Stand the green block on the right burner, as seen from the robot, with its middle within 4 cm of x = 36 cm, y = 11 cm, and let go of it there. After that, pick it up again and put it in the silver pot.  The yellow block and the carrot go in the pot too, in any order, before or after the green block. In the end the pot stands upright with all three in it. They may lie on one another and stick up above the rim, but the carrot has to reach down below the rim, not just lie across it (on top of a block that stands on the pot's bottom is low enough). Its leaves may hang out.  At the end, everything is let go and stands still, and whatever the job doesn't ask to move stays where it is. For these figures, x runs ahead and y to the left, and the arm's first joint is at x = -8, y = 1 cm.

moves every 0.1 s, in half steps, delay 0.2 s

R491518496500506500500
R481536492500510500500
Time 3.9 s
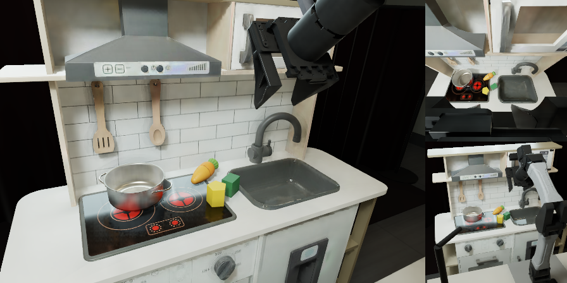C523 R526531364467566567590501543074

R474566489498522500500
R467588490496530499500
R479578494494530497500
R482580497495534495493
R479578502499536496493
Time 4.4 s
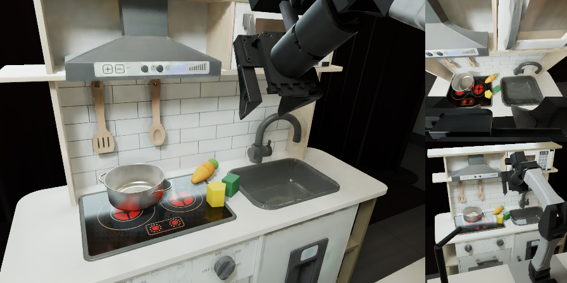C523 R519540363471563572593502536074

R476586499497536495500
R478592498497540493500
R475596501499542494500
R475596501498540491500
R479598502496540491500
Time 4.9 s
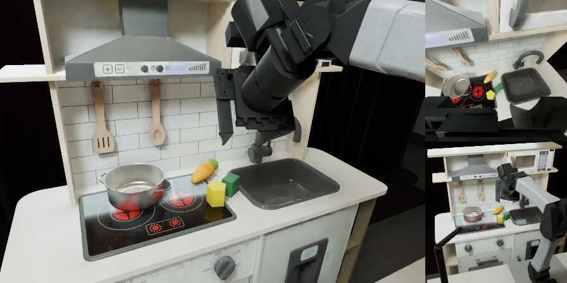C523 R512551363484561578598502518067

R483586503500536492500
R487574502501532494500
R492566499501526492500
R494558499500522492500
R496550497500516492500
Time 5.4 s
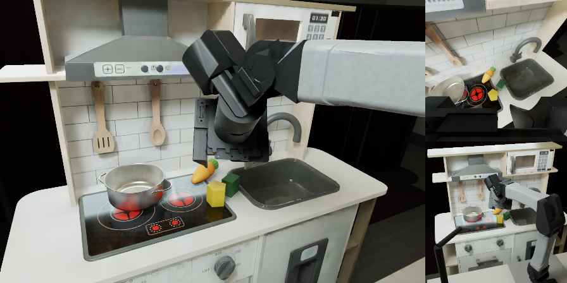C523 R507562363500560580600501499067

R496548497499512494500
R494546497499512494500
R493548497497512493500
R491552496497512493500
R491548496497510493500
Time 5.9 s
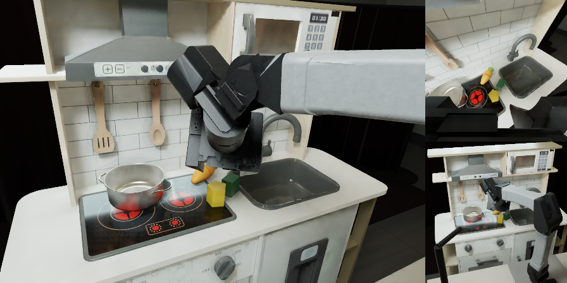C523 R505565363506558581600503491067

R493544497497508493500
R497540495498506491500
R499536496496504491500
R499534494496502491500
R501534494496502491500
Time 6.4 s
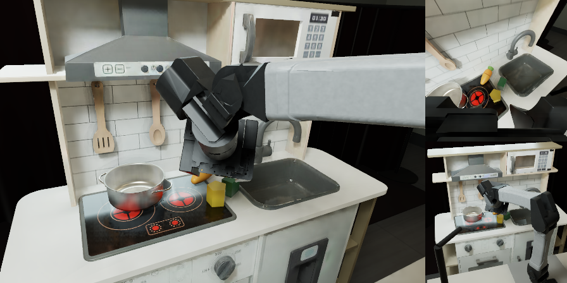C523 R504567364509557581599504486067

R501532494496500491500
R501532494496500489500
R501532494496500491500
R503524496495500493500
R502510498
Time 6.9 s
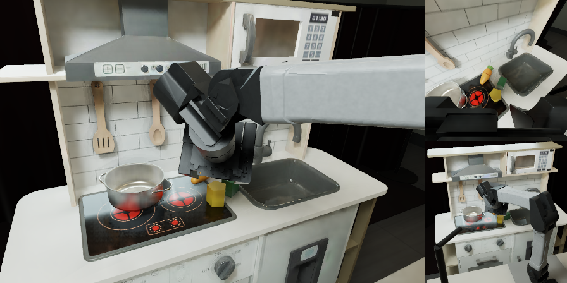C523 R504570363511558581599501486067

hold
hold
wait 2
R498504522
R496510544500504502500
R499528549
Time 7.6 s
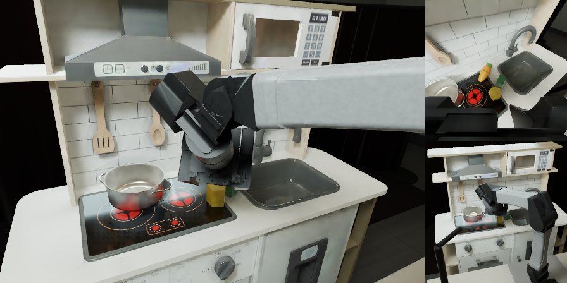C523 R504571363512559580599500485067

R506532544498502500500
R509530530
R512538521493498495500
R511540516491498494500
R509534516493498495500
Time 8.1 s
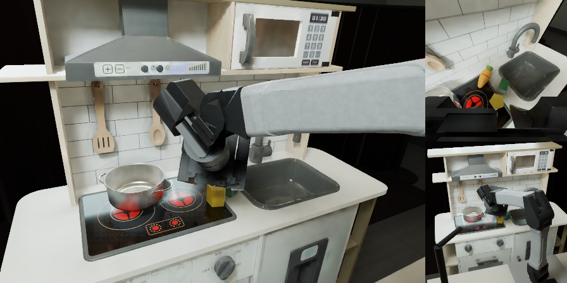C523 R504577370514558580598500482067

R506522509
R504516511498496500500
R503514515
R505518517500496502500
R505520517
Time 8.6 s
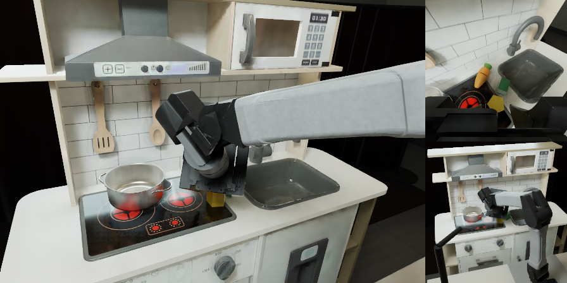C523 R504581372515559580598499482067

R506520513498494500500
R504514509498494500500
R505510505
R506506503
R505504505
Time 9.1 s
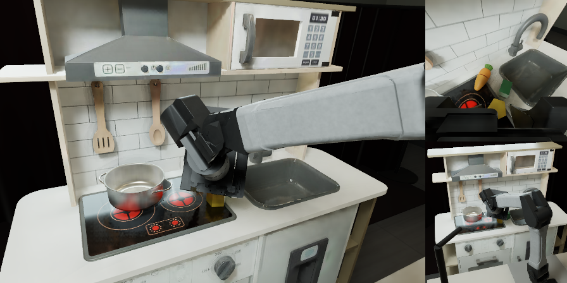C523 R504583374513558581599500484067

R505502505
R504502503
hold
hold
hold
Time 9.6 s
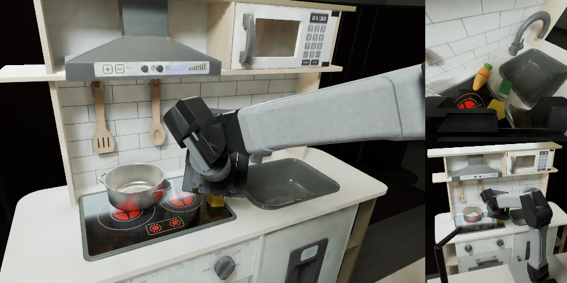C523 R505584375512559580599500485067

hold
hold
R502496500500502500460
R502496500500502500460
R500496500500502502460
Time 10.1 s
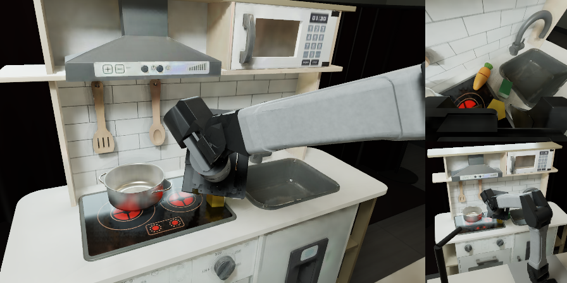C523 R505584375512559580599500485052

R500498500500502500465
R500496502500502502466
R500496502500502502466
R500474500505500505490
R502454498508500510490
